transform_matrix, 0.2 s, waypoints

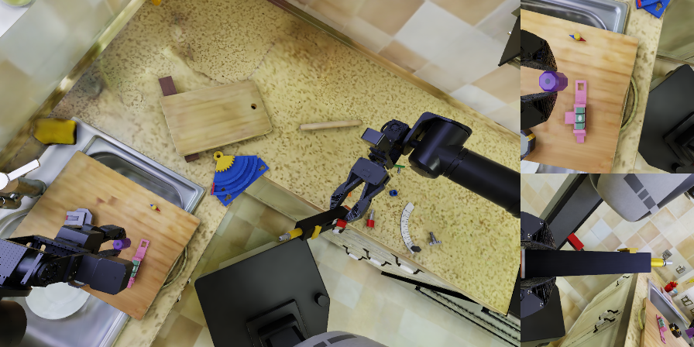R 276 -211 135, -54 78 -33, 75 26 -60, 32. L 409 311 130, -5 -18 -98, -79 60 -7, 26. Camera 363 79 799, 13 -20 -97, -36 -92 14
right matrix: 0.379 0.755 -0.536 0.276 0.573 0.263 0.776 -0.211 0.727 -0.601 -0.333 0.135; gripper: 0.032
left matrix: -0.605 -0.795 -0.048 0.409 -0.778 0.603 -0.176 0.311 0.169 -0.070 -0.983 0.130; gripper: 0.026

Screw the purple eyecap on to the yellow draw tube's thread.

right matrix: 0.379 0.755 -0.535 0.276 0.573 0.262 0.777 -0.211 0.727 -0.600 -0.333 0.135; gripper: 0.000
left matrix: -0.583 -0.811 -0.051 0.405 -0.786 0.579 -0.215 0.300 0.203 -0.086 -0.975 0.136; gripper: 0.000
